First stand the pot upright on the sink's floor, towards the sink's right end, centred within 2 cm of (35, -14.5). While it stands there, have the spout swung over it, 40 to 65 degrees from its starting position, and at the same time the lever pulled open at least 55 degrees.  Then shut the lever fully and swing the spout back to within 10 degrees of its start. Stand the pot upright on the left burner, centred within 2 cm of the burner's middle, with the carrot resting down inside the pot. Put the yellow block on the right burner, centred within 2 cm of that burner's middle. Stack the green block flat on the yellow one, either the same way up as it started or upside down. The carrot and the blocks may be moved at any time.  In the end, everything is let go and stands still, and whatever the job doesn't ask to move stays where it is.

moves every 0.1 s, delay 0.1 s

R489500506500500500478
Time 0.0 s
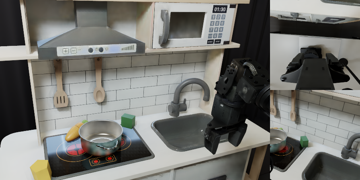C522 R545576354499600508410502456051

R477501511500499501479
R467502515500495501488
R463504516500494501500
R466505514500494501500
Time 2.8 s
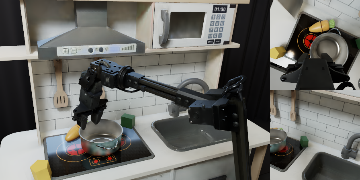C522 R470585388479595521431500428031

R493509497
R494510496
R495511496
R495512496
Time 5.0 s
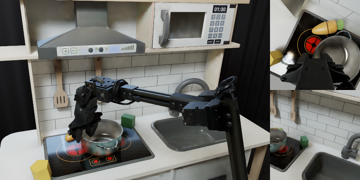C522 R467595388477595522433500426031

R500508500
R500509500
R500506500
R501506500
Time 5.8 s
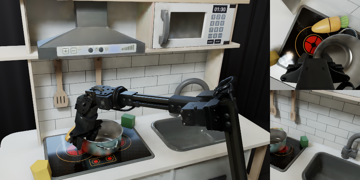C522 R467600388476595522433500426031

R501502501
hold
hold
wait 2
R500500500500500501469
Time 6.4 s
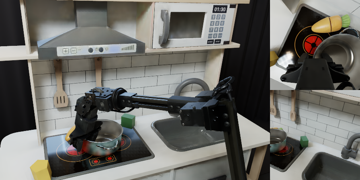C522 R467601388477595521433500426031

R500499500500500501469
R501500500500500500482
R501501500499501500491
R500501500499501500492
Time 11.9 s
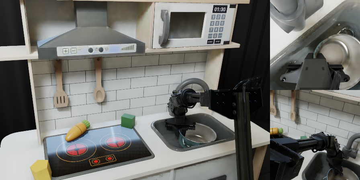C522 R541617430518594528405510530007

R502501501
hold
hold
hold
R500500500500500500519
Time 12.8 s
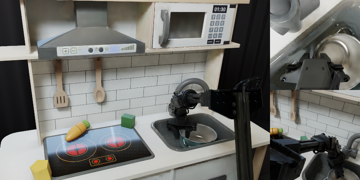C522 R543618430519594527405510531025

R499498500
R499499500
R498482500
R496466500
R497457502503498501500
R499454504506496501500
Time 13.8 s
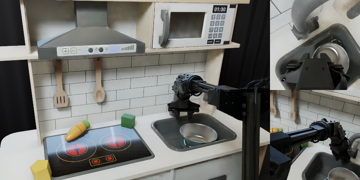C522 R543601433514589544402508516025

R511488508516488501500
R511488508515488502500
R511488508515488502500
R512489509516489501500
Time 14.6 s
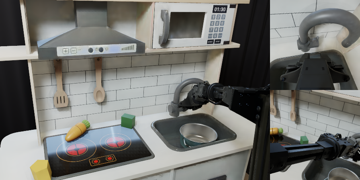C522 R548596441489565575402508479025

R510499508509495502500
R507501508503500501500
R503499508502500501500
R501499509502499501500
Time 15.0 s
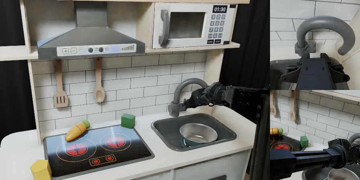C522 R550595443482556581404509472025

R501497509503499500500
R501496508
R501497508502499501500
R501497508
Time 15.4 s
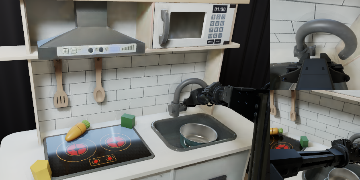C522 R549594447480554582405511470025

R501498505
R502499501
hold
hold
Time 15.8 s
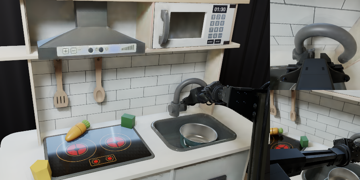C522 R549594448480553583405510471025

hold
R497500505
R494500508
R492500509
R491501506
R492500506
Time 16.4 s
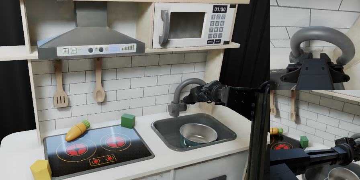C522 R550594451482553583404510473025

R491500507
R490501508
R488501508
R488503508
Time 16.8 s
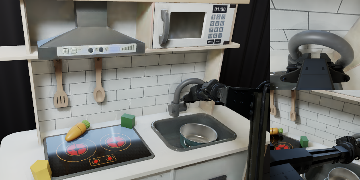C522 R550593452482553583404510473025

R489504507
R489504505
R490505505
R490504505
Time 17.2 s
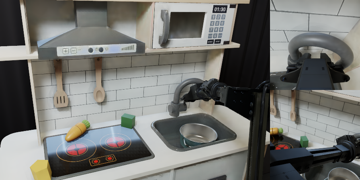C522 R550593452482554582405511472025

R489504505
R489504505
R490504505
R490505505
R489505505
R489505505
R489504505
R490504505
R489505505
R491504501
R492503498
R494503496
R493502496
R495499496
R495499493
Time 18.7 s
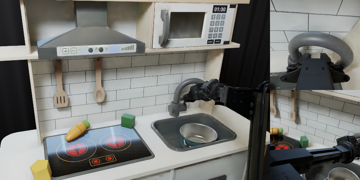C522 R550593452481553583405510472025

R496499493
R498495494
R498493497503500500500
R498494499
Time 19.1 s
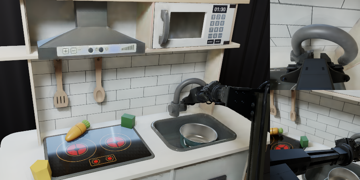C522 R549595450480554582405510471025

R498494500
R497494500
R497495500
R498497500
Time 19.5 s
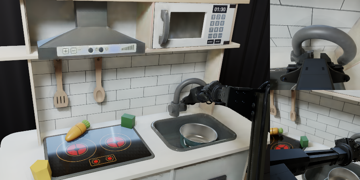C522 R550594450480553583405510471025

R499498500
hold
R498499500
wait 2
R497500502
R494500504
R493501507
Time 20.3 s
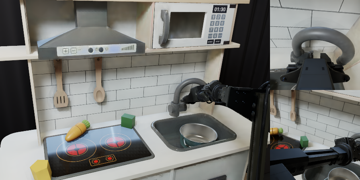C522 R549593450481552583405510472025

R494503508
R495504509
R496506508
R495506508
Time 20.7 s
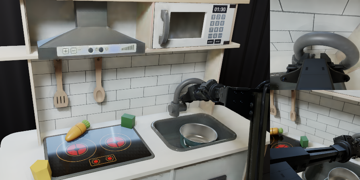C522 R547593452481552583404509472025

R496506508
R497505505
R498505502
R498505501
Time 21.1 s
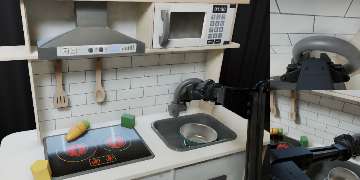C522 R547593454481552583404510472025

R498504501
R498505501
R498504501
R498504501
R498503500
R498502500
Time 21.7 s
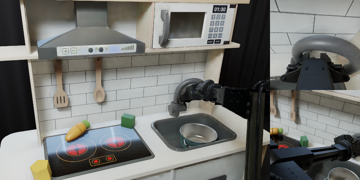C522 R547594454481552583404510472025

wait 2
R499501500500499500495
R500500500500500500495
R500500500500500500495
R501499500500500500495
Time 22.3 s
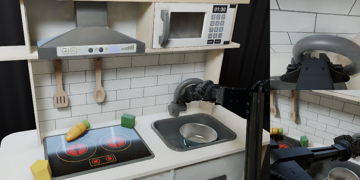C522 R546595454481553583405510472021

R501498500500500500495
R501499500500500500495
R501500500500500500495
R501500500500500500495
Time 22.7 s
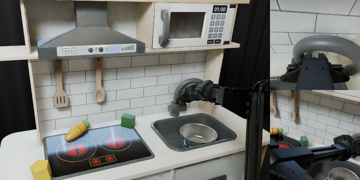C522 R546594454481553583405510472014

R501499500500500500495
R501500500500500500495
R501500500500500500495
R501500500500500500495
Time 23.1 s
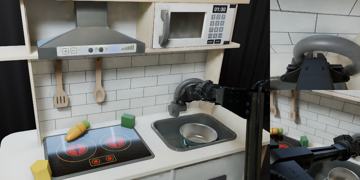C522 R546594454481553583405510471010

R501499500500500500495
R509504493500500500508
R515506487
R514504489
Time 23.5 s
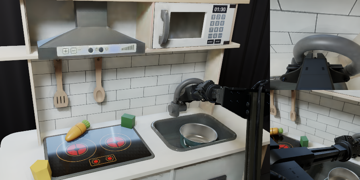C522 R546595454479551583405510470010

R512507488
R511510488
R510511489
R508511492
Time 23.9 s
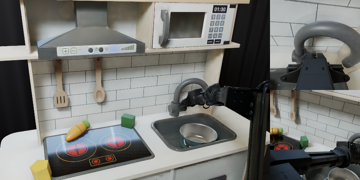C522 R548597450477551583406510468009

R508511494
R507511494
R507511495
R507512494
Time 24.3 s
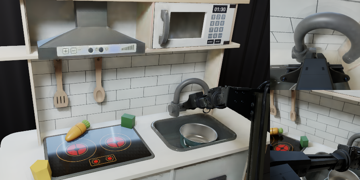C522 R548599448477550584406511468009

R508512495
R507511495498502500500
R506508497
R506508497498502500500
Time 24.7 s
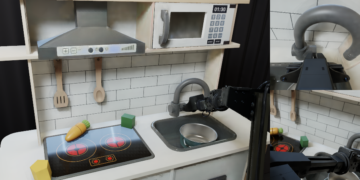C522 R549600448477549584406511468009

R506508497498502499500
R506508497498502500500
R506507497498502500500
R505504499
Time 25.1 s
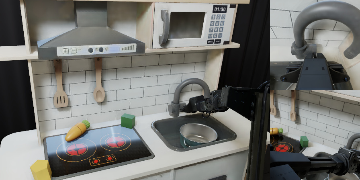C522 R549601447477550584406510468009

R504503500
R503502500
R503501499
R502502499
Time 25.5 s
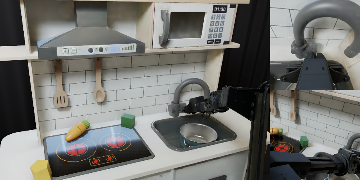C522 R549601447477550583406510468009

R503501500
R502498501
R501498501
hold
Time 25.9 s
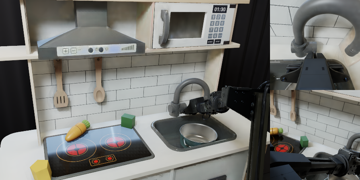C522 R549602447478551583406510468008

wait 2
R501499500500500500535
R501499500500500500535
R499499500500500500524
R495498500500499500506
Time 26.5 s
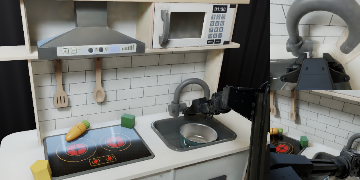C522 R552603447480551583405510471040

R494499500
R495499500
R496499500
R501494490501493494500
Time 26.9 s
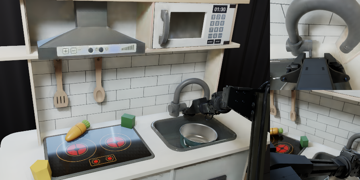C522 R552603447480552583405510471044

R505488479502488489500
R506482478503485488500
R513477482504486488500
R515472490504487487500
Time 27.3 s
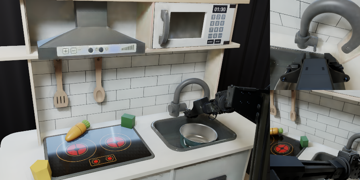C522 R552600441474554580414524456044

R514468496504486487500
R513466500504486488500
R513465501504487488500
R513468501503487487500
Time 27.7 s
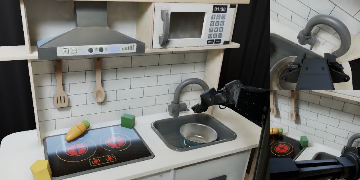C522 R556590439467558575434543438044

R512470500503487487500
R512473504503488488500
R511475507503488488500
R506481514502493493500
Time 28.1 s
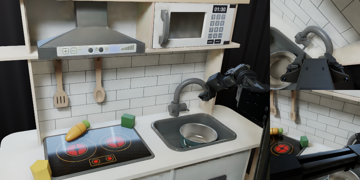C522 R559577440465560572455556431044

R501489518499498498500
R497496517
R492501513
R492507513
